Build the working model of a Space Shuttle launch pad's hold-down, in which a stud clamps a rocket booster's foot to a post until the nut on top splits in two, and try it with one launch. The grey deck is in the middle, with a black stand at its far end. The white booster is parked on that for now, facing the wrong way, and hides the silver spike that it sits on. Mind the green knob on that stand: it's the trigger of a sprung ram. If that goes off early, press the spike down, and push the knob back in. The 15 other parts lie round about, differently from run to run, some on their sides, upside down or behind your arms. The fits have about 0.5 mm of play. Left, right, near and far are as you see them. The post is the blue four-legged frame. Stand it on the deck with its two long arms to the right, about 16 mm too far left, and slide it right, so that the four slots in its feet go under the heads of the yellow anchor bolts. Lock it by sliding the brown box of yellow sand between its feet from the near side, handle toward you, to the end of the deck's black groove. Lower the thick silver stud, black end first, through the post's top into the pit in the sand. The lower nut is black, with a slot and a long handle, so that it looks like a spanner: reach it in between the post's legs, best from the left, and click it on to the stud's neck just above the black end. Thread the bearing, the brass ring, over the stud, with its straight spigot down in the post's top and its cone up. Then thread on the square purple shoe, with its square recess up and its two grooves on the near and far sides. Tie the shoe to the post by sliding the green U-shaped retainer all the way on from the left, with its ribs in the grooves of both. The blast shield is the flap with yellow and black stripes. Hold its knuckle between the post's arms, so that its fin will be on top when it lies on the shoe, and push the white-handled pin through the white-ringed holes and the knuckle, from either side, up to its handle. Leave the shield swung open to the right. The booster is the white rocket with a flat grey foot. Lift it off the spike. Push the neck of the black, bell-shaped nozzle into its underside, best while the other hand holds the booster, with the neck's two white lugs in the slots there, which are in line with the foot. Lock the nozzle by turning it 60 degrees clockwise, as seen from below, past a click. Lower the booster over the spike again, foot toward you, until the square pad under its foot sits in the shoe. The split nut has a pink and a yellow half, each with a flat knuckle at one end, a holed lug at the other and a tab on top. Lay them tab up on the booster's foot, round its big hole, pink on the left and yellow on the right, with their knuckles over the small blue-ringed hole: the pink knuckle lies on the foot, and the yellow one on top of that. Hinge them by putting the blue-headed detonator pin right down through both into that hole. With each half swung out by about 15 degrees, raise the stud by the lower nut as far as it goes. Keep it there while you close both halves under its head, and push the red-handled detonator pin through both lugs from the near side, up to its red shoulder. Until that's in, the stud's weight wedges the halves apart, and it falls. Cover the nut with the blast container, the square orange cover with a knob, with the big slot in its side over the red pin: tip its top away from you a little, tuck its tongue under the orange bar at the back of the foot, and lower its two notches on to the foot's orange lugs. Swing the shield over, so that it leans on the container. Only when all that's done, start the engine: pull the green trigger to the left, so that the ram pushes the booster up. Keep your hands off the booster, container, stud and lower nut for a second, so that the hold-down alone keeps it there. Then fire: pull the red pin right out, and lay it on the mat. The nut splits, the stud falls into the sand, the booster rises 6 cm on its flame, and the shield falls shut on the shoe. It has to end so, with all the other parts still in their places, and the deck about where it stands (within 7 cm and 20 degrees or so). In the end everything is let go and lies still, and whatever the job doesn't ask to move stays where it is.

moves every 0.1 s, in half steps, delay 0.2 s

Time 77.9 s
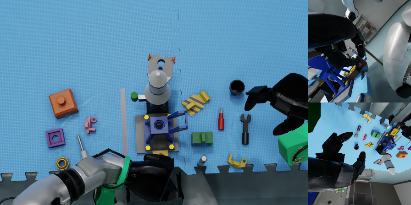C573 R554711307467593482423484561061e581690255 L506748285543577547425502566014e446696261

L495500536
L496500526
L494500532504494500491
L493500536506492500491
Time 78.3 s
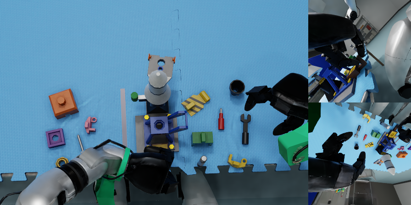C573 R554711307467593482423484561061e581690255 L506748288545578544426504568014e449696263

L493498540508494501491e513488517
L491498535508494503491e507486515
L492498527506496502491
L495504514
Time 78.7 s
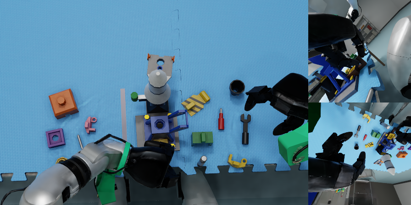C573 R554711307467593482423484561061e581690255 L506748292545577546425503566014e451696264

L495504520
L493502519
L493502514
L493502508
